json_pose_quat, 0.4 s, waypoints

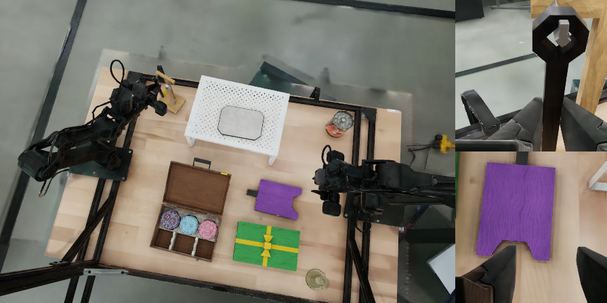R -1 -244 218, 0 46 -89, 100 0 0, 34. L 285 334 128, 86 -37 -34, -40 -92 -1, 9. Camera -198 -5 1147, 27 4 -96, 16 -99 0
{"right": {"position": [-0.001, -0.244, 0.218], "rotation": [0.169, -0.688, -0.685, -0.169], "gripper": 0.034}, "left": {"position": [0.285, 0.334, 0.128], "rotation": [0.114, 0.801, -0.169, 0.563], "gripper": 0.009}}

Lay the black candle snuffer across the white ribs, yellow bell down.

{"right": {"position": [-0.001, -0.243, 0.218], "rotation": [0.171, -0.684, -0.688, -0.170]}, "left": {"position": [0.279, 0.337, 0.133], "rotation": [0.114, 0.802, -0.167, 0.562], "gripper": 0.000}}
